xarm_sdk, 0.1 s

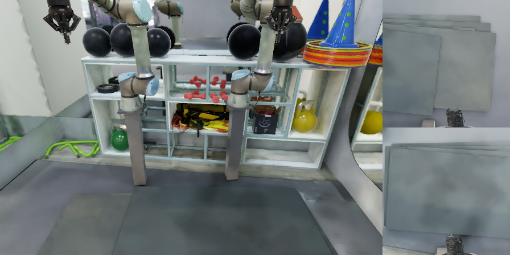R -501 -353 245, -2 0 -100, 2 100 0, 0. L -501 484 246, -1 0 -100, -1 100 0, 0. Camera -1486 89 349, 89 -8 -45, -9 -100 0
right.set_servo_cartesian([-500.9, -352.6, 245.0, 180.0, -1.0, 179.1])
right.set_gripper_position(0)
left.set_servo_cartesian([-500.9, 483.6, 246.1, -180.0, -0.9, -179.2])
left.set_gripper_position(0)

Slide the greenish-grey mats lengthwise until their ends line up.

right.set_servo_cartesian([-500.9, -380.0, 202.8, 180.0, -0.9, 174.0])
left.set_servo_cartesian([-502.0, 507.5, 204.8, -180.0, -1.1, -174.0])
